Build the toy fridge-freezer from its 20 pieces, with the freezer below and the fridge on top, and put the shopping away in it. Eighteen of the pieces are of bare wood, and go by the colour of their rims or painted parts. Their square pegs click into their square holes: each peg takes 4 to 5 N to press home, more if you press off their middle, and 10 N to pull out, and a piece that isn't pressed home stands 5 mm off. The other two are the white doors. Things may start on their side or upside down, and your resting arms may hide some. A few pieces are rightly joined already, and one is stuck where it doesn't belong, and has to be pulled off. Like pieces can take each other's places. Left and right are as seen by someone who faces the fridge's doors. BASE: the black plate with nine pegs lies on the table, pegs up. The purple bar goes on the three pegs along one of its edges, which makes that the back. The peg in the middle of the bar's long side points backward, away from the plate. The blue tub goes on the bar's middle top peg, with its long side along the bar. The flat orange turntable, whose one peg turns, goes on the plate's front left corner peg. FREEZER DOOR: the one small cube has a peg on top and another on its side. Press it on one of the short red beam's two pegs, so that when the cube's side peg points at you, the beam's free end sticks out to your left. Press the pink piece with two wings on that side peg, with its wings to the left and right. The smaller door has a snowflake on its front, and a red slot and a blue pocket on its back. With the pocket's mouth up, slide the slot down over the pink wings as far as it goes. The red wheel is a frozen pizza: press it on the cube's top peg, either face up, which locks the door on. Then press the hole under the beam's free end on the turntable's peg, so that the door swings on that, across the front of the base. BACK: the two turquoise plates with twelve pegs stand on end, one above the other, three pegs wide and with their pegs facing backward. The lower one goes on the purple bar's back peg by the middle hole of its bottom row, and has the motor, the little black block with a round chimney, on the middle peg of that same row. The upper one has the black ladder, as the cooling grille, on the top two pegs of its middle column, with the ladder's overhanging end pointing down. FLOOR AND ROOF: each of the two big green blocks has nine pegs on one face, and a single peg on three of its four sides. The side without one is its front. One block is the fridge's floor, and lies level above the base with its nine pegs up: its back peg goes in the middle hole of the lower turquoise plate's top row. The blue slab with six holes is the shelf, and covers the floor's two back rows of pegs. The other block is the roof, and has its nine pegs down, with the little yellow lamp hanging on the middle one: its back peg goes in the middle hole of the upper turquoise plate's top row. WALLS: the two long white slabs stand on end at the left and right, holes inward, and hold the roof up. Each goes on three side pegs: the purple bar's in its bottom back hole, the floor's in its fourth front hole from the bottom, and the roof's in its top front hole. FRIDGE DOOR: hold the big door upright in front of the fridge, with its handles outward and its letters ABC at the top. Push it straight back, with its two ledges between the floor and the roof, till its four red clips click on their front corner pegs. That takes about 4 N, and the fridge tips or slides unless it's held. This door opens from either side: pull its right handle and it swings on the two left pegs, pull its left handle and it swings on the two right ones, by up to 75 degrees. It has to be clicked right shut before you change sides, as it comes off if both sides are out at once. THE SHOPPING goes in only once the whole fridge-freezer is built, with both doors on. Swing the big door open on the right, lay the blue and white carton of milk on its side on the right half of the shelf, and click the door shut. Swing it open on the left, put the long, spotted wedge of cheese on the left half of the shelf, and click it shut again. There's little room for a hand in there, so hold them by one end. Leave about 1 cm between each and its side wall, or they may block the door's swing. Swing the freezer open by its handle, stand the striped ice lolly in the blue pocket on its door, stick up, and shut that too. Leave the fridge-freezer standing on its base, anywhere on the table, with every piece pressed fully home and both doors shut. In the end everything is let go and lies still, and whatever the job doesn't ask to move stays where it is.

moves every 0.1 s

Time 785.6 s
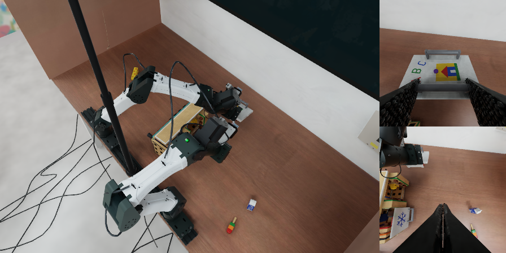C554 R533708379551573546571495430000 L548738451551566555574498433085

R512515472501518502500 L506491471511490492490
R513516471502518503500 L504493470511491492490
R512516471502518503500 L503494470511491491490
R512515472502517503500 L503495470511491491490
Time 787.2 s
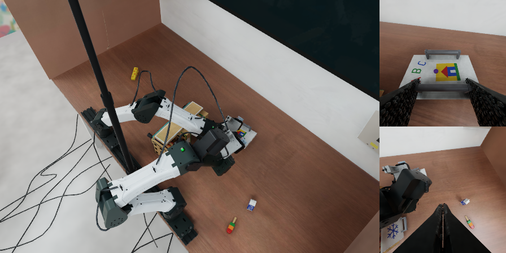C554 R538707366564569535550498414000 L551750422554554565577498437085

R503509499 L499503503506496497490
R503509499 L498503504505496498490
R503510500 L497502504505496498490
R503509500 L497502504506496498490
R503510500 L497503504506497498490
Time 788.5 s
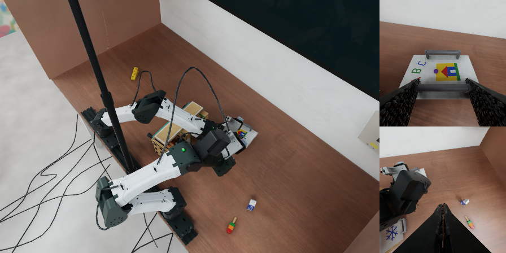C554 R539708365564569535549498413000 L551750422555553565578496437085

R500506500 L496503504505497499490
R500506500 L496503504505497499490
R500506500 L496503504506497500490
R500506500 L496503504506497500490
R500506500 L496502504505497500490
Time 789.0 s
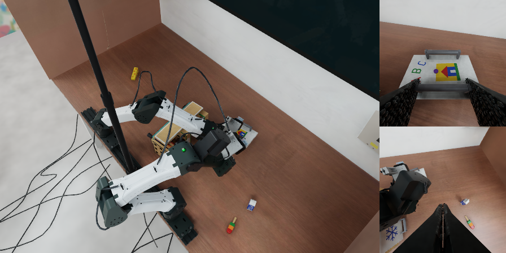C554 R539708365564569535549498413000 L551750422555553565578496437085

R500506500 L496502504505497500490
R500505500 L497502504505497500490
R500503500 L497502504505497500490
L497502504505497500490
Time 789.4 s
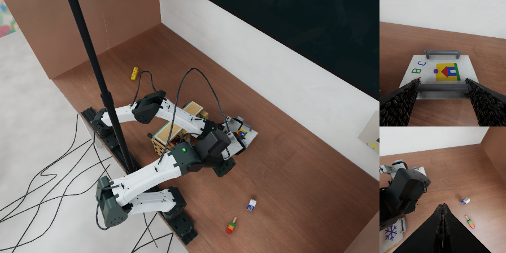C554 R538709365563570534549499413000 L551750422555553565578497437085

L497502504505497500490
L497502504505497499490
L498501503504497499490
L497498502502498500514
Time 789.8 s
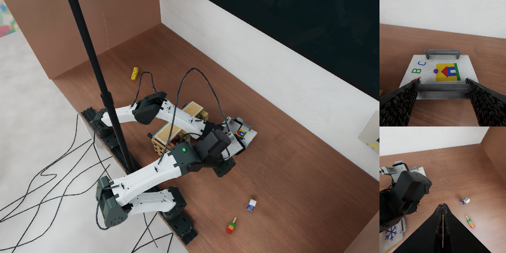C554 R538709365563570534549499413000 L551750422554551568579499438085

L497495501502499499507
L499495500501499499506
L499495500
L500495500
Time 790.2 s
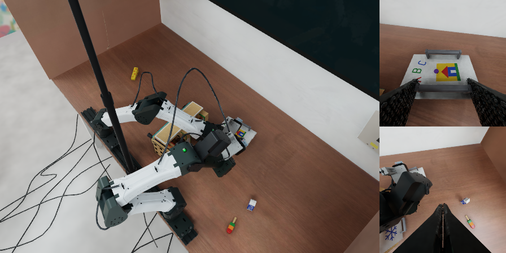C554 R538709365563570534549499413000 L550751422553551568579499439091

L500495500
L500494500
L500494500
L500494500
L500494500
L500494500
L500495500
L500495500
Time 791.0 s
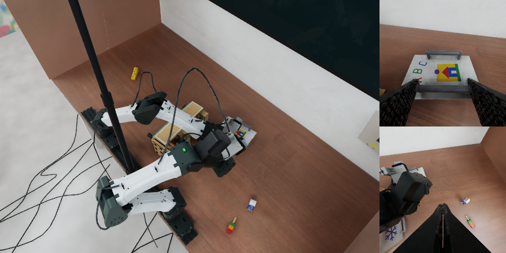C554 R538709365563570534549499413000 L550750423553550569579500439091

L500496499
L500496499
L500496499
L500496499
L500496499
L500496499
L500496499
L500497499
L500497499
L500497499
L500497500
L500497500
L500497500
L500497500
R500500501 L499486496
R499500502 L497475492499500498500
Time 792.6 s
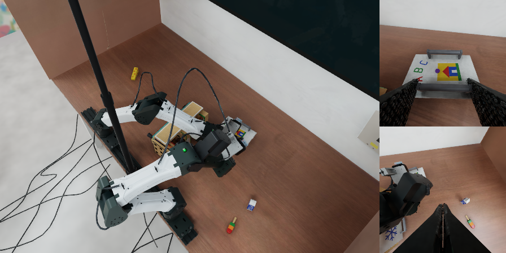C554 R539709365563570534549499413000 L549751422552550569579502439091

R499500502 L493467490
L490459491498500496500
L483451502497501497500
L477448512496501497500
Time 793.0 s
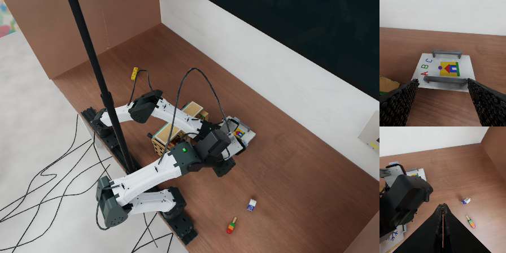C554 R538709366563570534549499413000 L544744420551552569579504438091

L474452519495501499500
L484465514495502499500
L482472518496502501500
L476477521496503503500
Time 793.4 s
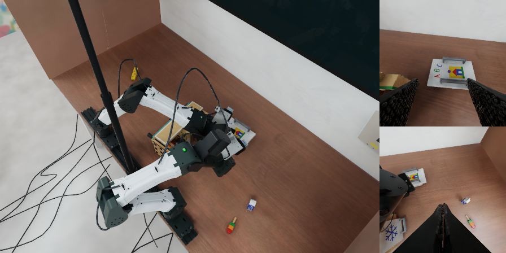C554 R538709365563570534548499412000 L538735423552553567578501438091

L470473523495504504500
R502508513499497502522 L470468524494505502500
R504517525497494504522 L471467523494505501500
R505525532496493506515 L470472522495506502500
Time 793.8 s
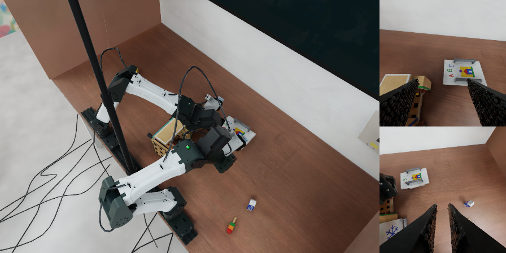C554 R539712371560571536553498415021 L526727431552558563577502436091

R503522522496496505500 L479482516496505503500
R503518522497496504523 L477485516496505503500
R504517527497495503522 L472487519496505504500
R505518533497493503511 L465484523496506504500
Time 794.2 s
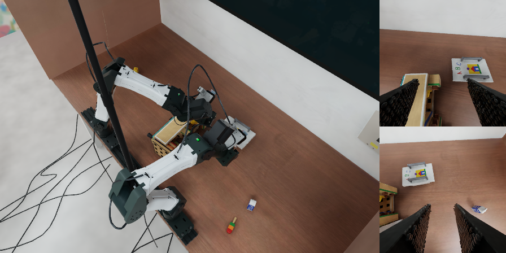C554 R541720381553576537560498420043 L517723436551562560575503434091

R503513522498495503500 L477483517496505502500
R504511523498495503523 L476487515496506502500
R505507530500494501523 L472494516496506504500
R507510538500492502511 L465495521496506505500
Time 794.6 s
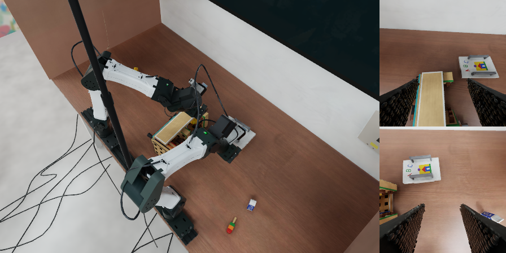C554 R541728390546581537565497424066 L508720442551565556573503431091

R507501528501494501500 L476492516496505502500
R508498530501494501523 L487494508497505501500
R508498537502492500523 L495499501498504502500
R509505544501490501511 L497501501498503502500
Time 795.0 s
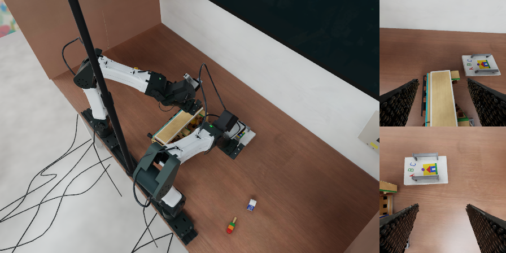C554 R543734399541584536570497428088 L504718444552566554571502430091

R506502532501492501500 L498499502499503501500
R506500532502492501500 L498499502
R507498534503492501500 L497499502
R508500537502491501500 L497499503
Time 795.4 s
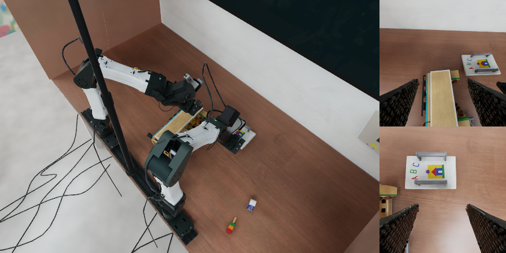C554 R544740407536586536573497432088 L504718444552566554570502429091

R506501532502491501500 L497499502
R505497528502492501500 L497499502
R504492522503494500500 L497499503
R504493519504495499500 L497499503
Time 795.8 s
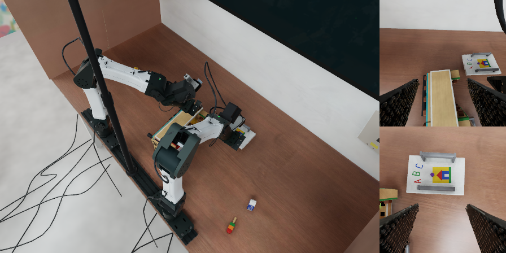C554 R545743412533587536576498435088 L503719444552567554570503429091

R504495516504496499500 L498498503
R505497515503496499500 L498498502
R503499513502496500500 L498498502
R504499514502496500500 L498498503
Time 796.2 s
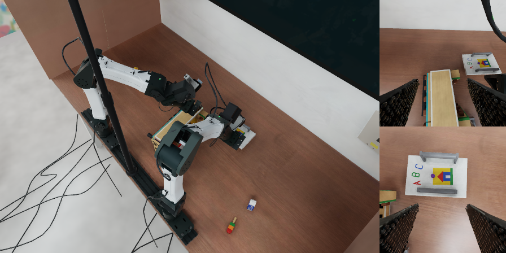C554 R545746413533587536577498436088 L503719444552567554570503429091

R504498514503496500500 L498498503
R504497514503496499500 L498498502
R503493513503496499500 L498498502
R503492511503496499500 L498498503
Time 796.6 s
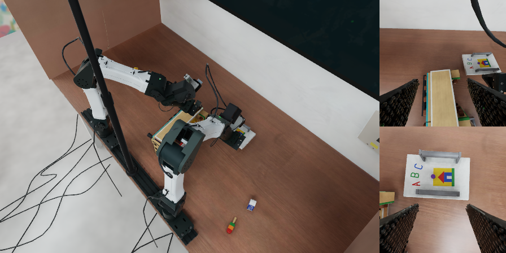C554 R546747414532587536577498436088 L503719444552567554570503429091

R503491510503496499500 L498498503
R503491510503496499500 L498498502
R503491510503496500500 L498498503
R503491510503497500500 L498498503
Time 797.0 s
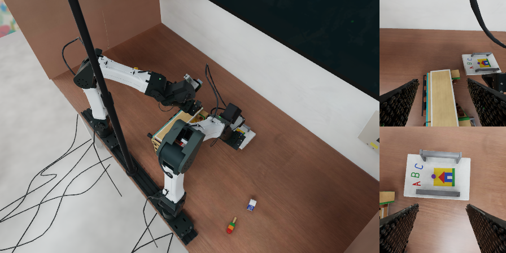C554 R545747414532587537577498437088 L503719444552567554570503429091

R503491510503497500500 L498498502
R503491510503497499500 L498498503
R504491510503497499500 L498498503
R504491510503497499500 L498498503
R503491510503497499500 L498498503
R503491510503497499500 L498498503
R503491510503497499500 L499497502
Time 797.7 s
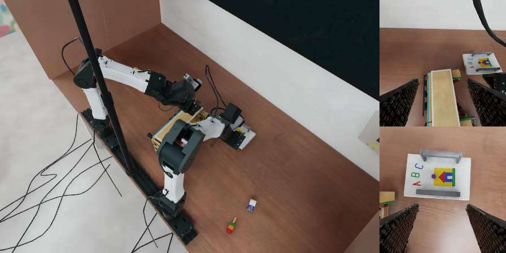C554 R545747415532587537577498437088 L503719444552567553570503428091

R503491510503497499500 L500496500
R503491510503497499500 L500498500
R503491509503497499500
R502493507502498500500
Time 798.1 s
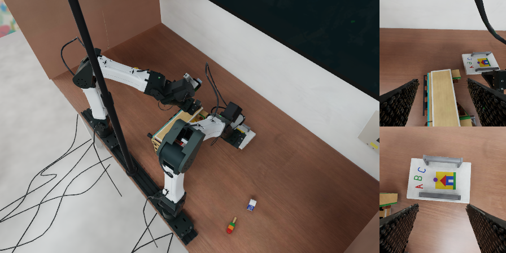C554 R546746416532586539578499438088 L503719444552567552569502428091

R501497503
R501498502
hold
hold
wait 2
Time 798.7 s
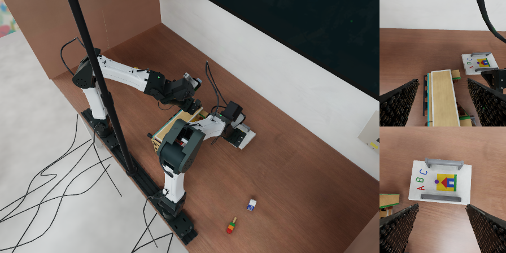C554 R546745417532586540579500439088 L503718445552567552569502428091

hold
R499503499499502501500
R497506499499504501500
R498506499499504501500
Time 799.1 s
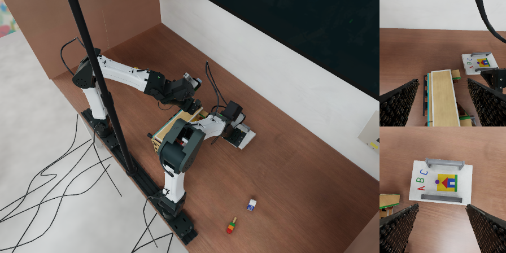C554 R546746418531586540579500439088 L503718445552567552569502428091

R497505500500506501500
R498505501500508500500
R500504501500507500500
R502504499499506499500
